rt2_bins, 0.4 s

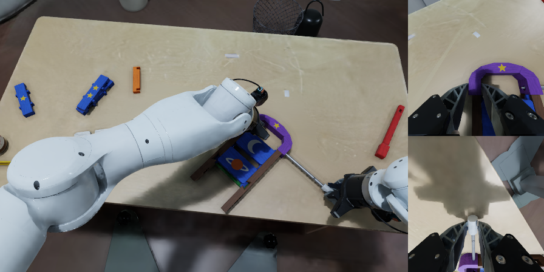R 410 -339 23, 18 23 -96, -80 60 0, 17. L 566 -128 29, 40 -29 -87, -59 -81 -1, 24. Camera 181 -62 745, 41 7 -91, 17 -99 0

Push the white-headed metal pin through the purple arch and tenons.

0 133 135 128 129 128 128 255 128 128 128 128 128 128 255
